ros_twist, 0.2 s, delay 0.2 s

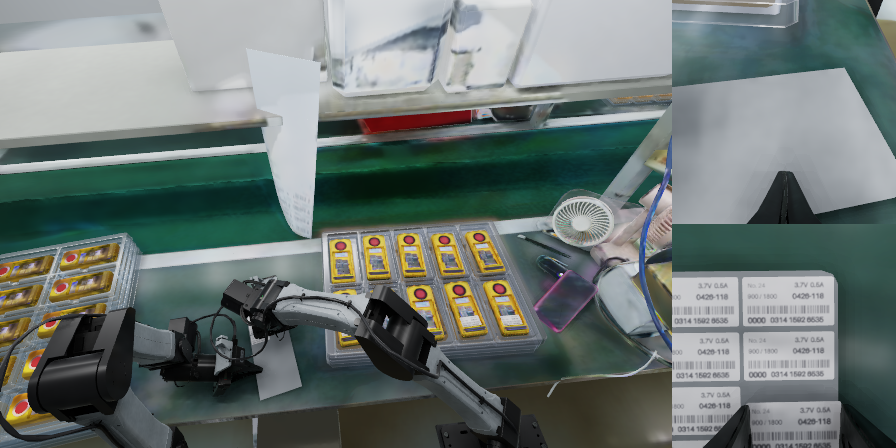R 304 130 22, 38 7 -92, 22 -98 1, 43. L 191 176 14, 2 -90 -44, -100 -4 3, 0. Camera -104 -10 847, 65 -4 -76, -9 -100 -3

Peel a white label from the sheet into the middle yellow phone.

right_twist: {linear: {x: -0.003, y: 0.000, z: -0.001}, angular: {x: 0.02, y: 0.00, z: 0.02}}
right_gripper: {position: 0.039}
left_twist: {linear: {x: 0.000, y: 0.000, z: 0.000}, angular: {x: 0.00, y: 0.01, z: 0.03}}
left_gripper: {position: 0.000}
